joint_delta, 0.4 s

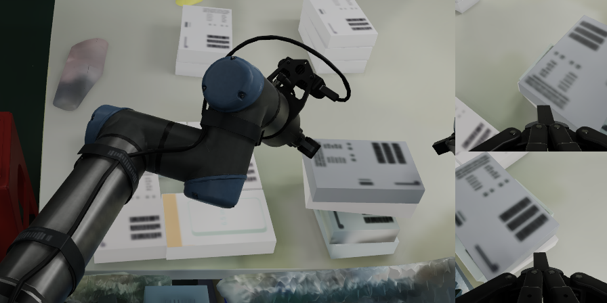R joints -112 -130 -52 -75 124 -67, 760 -548 203, 39 44 -81, 75 -66 0, 0. L joints -112 -134 -52 -44 70 22, 770 -291 203, 42 -54 -73, -79 -62 0, 1. Camera 6 0 924, 71 -15 -69, -11 -99 11

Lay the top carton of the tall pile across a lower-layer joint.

R500499484517500500500 L499496490513501499499
